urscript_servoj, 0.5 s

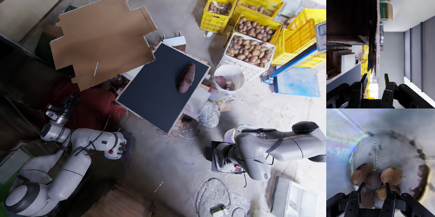R joints -70 71 1 -132 -3 192 -99, 113 -728 65, -3 17 -98, 51 -84 -17, 46. L joints -5 -62 97 -158 -35 131 40, 299 724 623, 94 -35 3, -3 0 100, 40. Camera 24 10 1466, 26 6 -96, 10 -99 -4
servoj([-1.2295, 1.2387, 0.0127, -2.3002, -0.0545, 3.3582, -1.7289]) # right
rq_move(123) # right
servoj([-0.0887, -1.0784, 1.6936, -2.7563, -0.6111, 2.2796, 0.7022]) # left
rq_move(140) # left

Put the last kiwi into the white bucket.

servoj([-1.2356, 1.2288, 0.0175, -2.3093, -0.0546, 3.3442, -1.7288]) # right
